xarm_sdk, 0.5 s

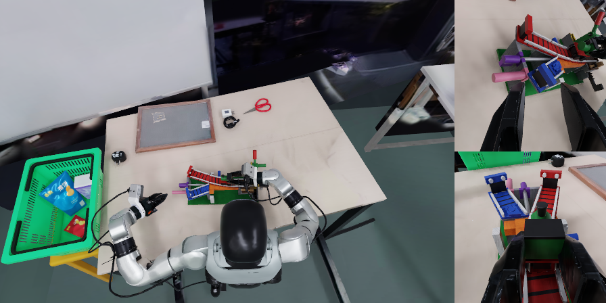R 297 40 127, 12 96 -26, 99 -13 -1, 28. L 209 290 177, 68 -60 -42, -31 -75 58, 29. Camera -153 31 1095, 51 2 -86, -1 -100 -2
right.set_servo_cartesian([296.6, 39.8, 127.1, -177.0, -75.1, 79.5])
right.set_gripper_position(288)
left.set_servo_cartesian([208.9, 290.5, 176.9, 125.5, -44.2, 22.0])
left.set_gripper_position(299)

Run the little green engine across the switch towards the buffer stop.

right.set_servo_cartesian([308.9, 109.6, 124.2, -179.2, -74.3, 70.2])
right.set_gripper_position(0)
left.set_servo_cartesian([209.0, 290.3, 177.1, 125.4, -44.2, 22.1])
left.set_gripper_position(297)
